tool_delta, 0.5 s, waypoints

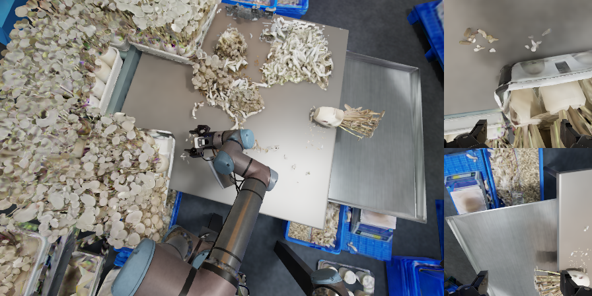R 687 598 -247, 20 87 45, -92 1 38, 87. L -166 840 183, -84 54 9, -21 -16 -97, 88. Camera 1026, -1 98 18, 100 1 0

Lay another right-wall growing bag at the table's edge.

L470614588483487471501
